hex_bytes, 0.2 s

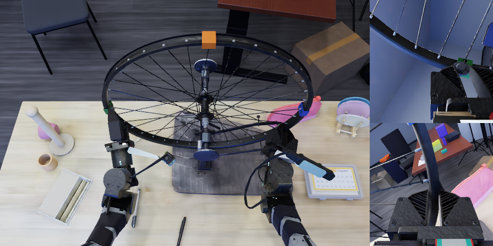R 294 861 452, 30 -2 95, 86 43 -26, 18. L -219 740 438, -19 -34 92, 1 94 35, 28. Camera 1117, -2 88 48, 100 3 0

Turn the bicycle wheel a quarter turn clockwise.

800800800800800800DB880283C8038068027E0C54
